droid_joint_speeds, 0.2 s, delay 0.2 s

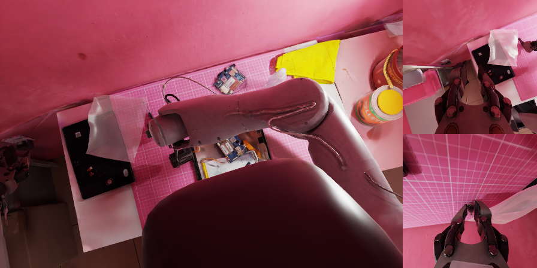R joints -6 -92 -31 -70 -127 -43 -12, 397 96 16, 20 22 -95, -20 96 18, 16. L joints 32 15 -9 -116 8 -7 -12, 384 424 218, 66 -24 -71, -34 -94 0, 21. Camera 189 13 1015, 15 -4 -99, -27 -96 0

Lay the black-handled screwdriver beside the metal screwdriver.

[0.11, 0.18, 0.01, -0.24, 0.02, -0.03, 0.03, 1.00, 0.00, 0.00, 0.00, 0.00, 0.00, 0.00, 0.00, 0.82]
